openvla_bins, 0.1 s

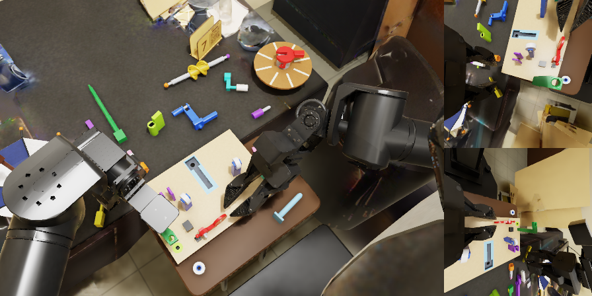R 19 125 741, -61 67 42, -59 -74 33, 15. L -200 89 745, -13 30 95, -65 69 -31, 44. Camera 787, 0 -42 -91

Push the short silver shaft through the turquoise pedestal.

128 128 128 128 128 128 44 134 118 136 131 122 140 124
